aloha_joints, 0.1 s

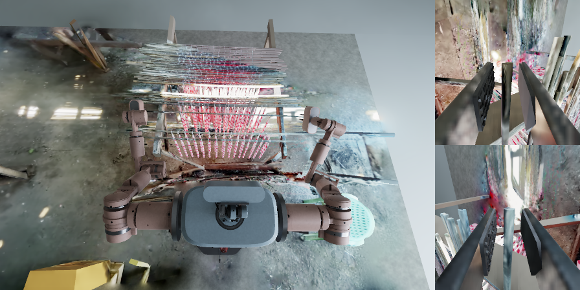R joints -66 73 111 -90 18 85 71, 633 -504 687, 57 -3 -82, -82 2 -58, 23. L joints -121 -93 87 -91 6 86 -86, 641 497 712, 57 6 -82, 82 -1 57, 23. Camera -47 51 1908, 36 -1 -93, 1 -100 2
[-2.107, -1.618, 1.518, -1.589, 0.107, 1.510, -1.507, 0.27, -1.157, 1.279, 1.939, -1.565, 0.313, 1.476, 1.243, 0.29]

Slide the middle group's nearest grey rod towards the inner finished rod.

[-2.107, -1.618, 1.519, -1.589, 0.107, 1.510, -1.507, 0.20, -1.157, 1.279, 1.938, -1.565, 0.313, 1.476, 1.243, 0.20]
